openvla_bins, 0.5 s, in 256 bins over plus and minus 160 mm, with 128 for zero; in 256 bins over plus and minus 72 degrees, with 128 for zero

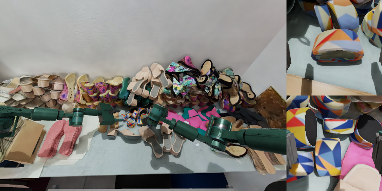R 87 138 839, 15 4 99, 90 -41 -12, 64. L -176 151 883, 66 22 72, 39 72 -58, 76. Base. Camera 837, 0 -64 -77

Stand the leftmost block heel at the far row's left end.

128 128 128 128 128 128 202 137 135 147 129 128 128 242 128 128 128
